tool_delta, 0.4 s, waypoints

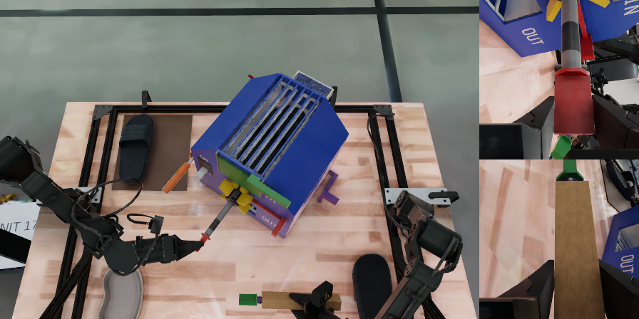R 123 921 60, -68 51 53, 2 -71 70, 28. L -107 863 183, 96 22 18, 26 -95 -20, 26. Camera 1020, -1 90 43, 100 1 0

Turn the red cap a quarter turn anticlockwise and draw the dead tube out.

R500500500500500500484 L452503453520500519486
